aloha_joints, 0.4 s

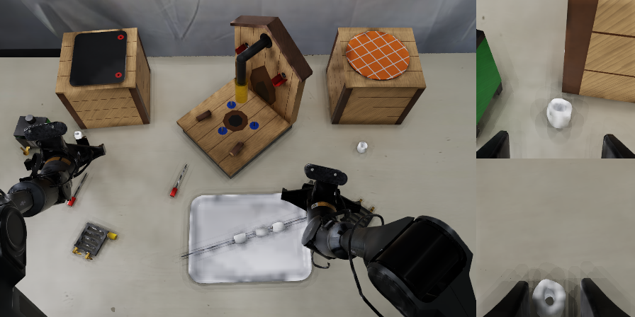R joints 40 113 -36 69 -35 -23, 347 -171 19, 72 -15 -67, -19 -98 0, 29. L joints 12 111 -45 -2 -22 0, 442 392 55, 76 18 -62, 22 -97 0, 50. Camera 4 6 852, 45 0 -89, 0 -100 -1
[0.205, 1.929, -0.787, -0.038, -0.383, 0.008, 0.51, 0.700, 1.969, -0.632, 1.207, -0.609, -0.404, 0.29]

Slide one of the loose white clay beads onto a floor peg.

[0.205, 1.930, -0.787, -0.038, -0.383, 0.008, 0.51, 0.698, 1.972, -0.640, 1.200, -0.604, -0.405, 0.15]
